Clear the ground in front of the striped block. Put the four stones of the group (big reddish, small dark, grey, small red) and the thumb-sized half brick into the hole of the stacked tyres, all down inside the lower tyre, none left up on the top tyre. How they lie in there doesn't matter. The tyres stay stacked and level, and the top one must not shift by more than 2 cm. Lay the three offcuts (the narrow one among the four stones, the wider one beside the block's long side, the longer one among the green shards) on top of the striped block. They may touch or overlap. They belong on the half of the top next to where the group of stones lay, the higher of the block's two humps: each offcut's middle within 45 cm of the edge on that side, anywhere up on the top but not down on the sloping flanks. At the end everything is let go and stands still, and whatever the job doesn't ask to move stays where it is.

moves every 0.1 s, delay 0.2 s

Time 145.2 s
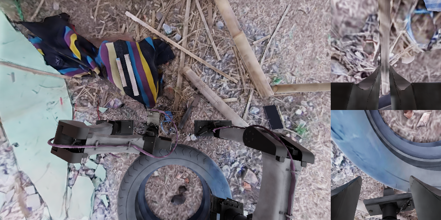C587 R553642157493594466403502525073 L476682229501594534599503488012

L500464515504497497490
L498472525503495498490
L498479534502494499490
L495487541501495500490
L495491543500496501490
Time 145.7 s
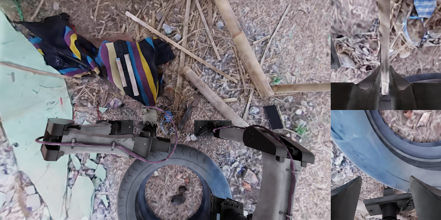C587 R553642157493594466403502525073 L475668236502593537600500495012

L494495543500497502490
L493498541499498502490
L494499540498499501490
L494500540497499501490
L495501539496499501490
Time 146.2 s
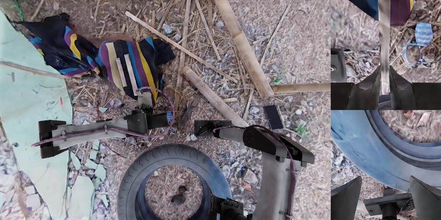C587 R553642157493594466403502525073 L472665255497593537600501508012

L495501538496499501490
L495503538496499501490
L494504538495498501490
L494504538495499501490
L494503539495499500490
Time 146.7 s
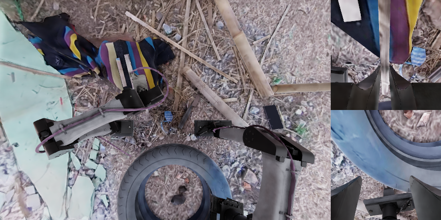C587 R553642157493594466403502525073 L469664272494594534598500518012

L495505539495499500490
L495506539495499500490
L498507525496501500490
L499513520496502499490
L500517518496501499490
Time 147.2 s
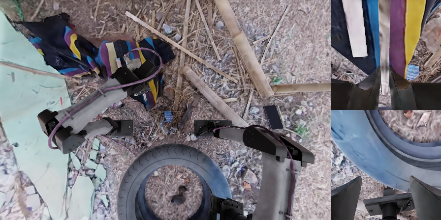C587 R553642157493594466403502525073 L465664289491595530597501526012

L499520520496500499490
L501516512496501500490
L502516506497502499490
L504517503498502499490
L502520501497501500490
